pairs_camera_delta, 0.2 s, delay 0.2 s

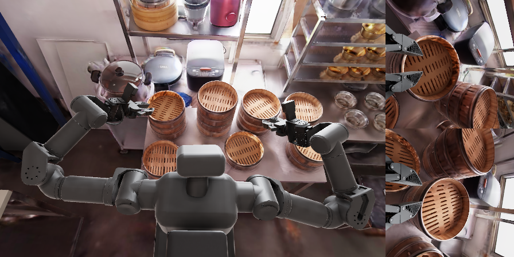R 373 -36 1099, -26 -22 94, 93 -31 18, 35. L -217 -102 1125, 52 -11 85, 71 61 -35, 35. Camera 1162, 0 -50 -86

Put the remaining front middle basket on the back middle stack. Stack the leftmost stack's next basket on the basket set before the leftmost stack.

R: position x=-8 y=+54 z=+56 rotation rx=+0.2 ry=+0.0 rz=-0.2 grip=+1 | L: position x=+5 y=-80 z=+53 rotation rx=-0.7 ry=-0.4 rz=+0.0 grip=+1
